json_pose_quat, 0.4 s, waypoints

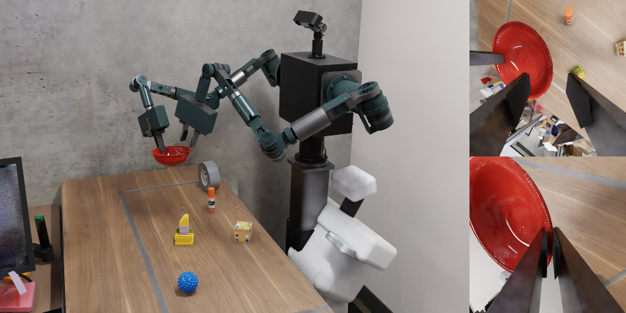R 590 -133 282, -14 45 -88, 32 -82 -48, 4. L 516 4 348, 21 -25 -95, -51 80 -32, 41. Camera 944 1675 914, -32 -88 -34, -94 34 0
{"right": {"position": [0.590, -0.133, 0.282], "rotation": [0.244, -0.953, -0.174, 0.031], "gripper": 0.004}, "left": {"position": [0.516, 0.004, 0.348], "rotation": [0.065, -0.279, 0.946, -0.150], "gripper": 0.041}}

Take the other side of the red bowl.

{"right": {"position": [0.590, -0.135, 0.280], "rotation": [0.246, -0.953, -0.174, 0.029], "gripper": 0.000}, "left": {"position": [0.523, -0.008, 0.301], "rotation": [0.058, -0.285, 0.946, -0.144], "gripper": 0.040}}
